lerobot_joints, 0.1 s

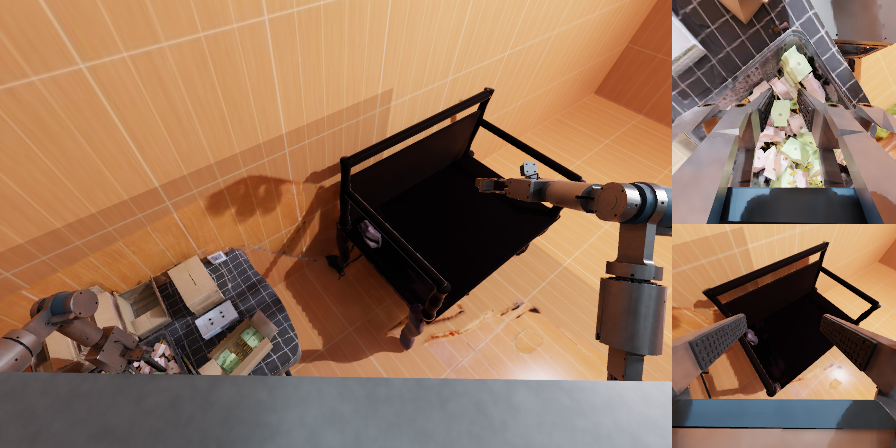R joints 121 -75 -84 -94 18 77 -5, 639 -398 468, 76 1 -65, 0 -100 -1, 93. L joints -84 -63 101 -74 -45 74 94, 255 505 75, -15 -27 -95, -99 3 15, 32. Torso joints 80. Base. Camera 54 1 1049, 61 1 -79, 1 -100 0
{"right_j1.pos": 121.3, "right_j2.pos": -74.6, "right_j3.pos": -83.7, "right_j4.pos": -94.1, "right_j5.pos": 17.6, "right_j6.pos": 77.4, "right_j7.pos": -5.0, "right_grip.pos": 99, "left_j1.pos": -84.2, "left_j2.pos": -62.7, "left_j3.pos": 100.9, "left_j4.pos": -74.3, "left_j5.pos": -44.8, "left_j6.pos": 74.1, "left_j7.pos": 93.7, "left_grip.pos": 35, "t1.pos": 80.4, "forward.pos": 0.0, "left.pos": 0.0, "turn_left.pos": 0.0}

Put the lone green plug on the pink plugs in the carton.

{"right_j1.pos": 121.3, "right_j2.pos": -74.6, "right_j3.pos": -83.7, "right_j4.pos": -94.1, "right_j5.pos": 17.6, "right_j6.pos": 77.4, "right_j7.pos": -5.0, "right_grip.pos": 99, "left_j1.pos": -84.9, "left_j2.pos": -62.8, "left_j3.pos": 101.3, "left_j4.pos": -73.5, "left_j5.pos": -44.4, "left_j6.pos": 74.1, "left_j7.pos": 93.7, "left_grip.pos": 28, "t1.pos": 80.4, "forward.pos": 0.0, "left.pos": 0.0, "turn_left.pos": 0.0}
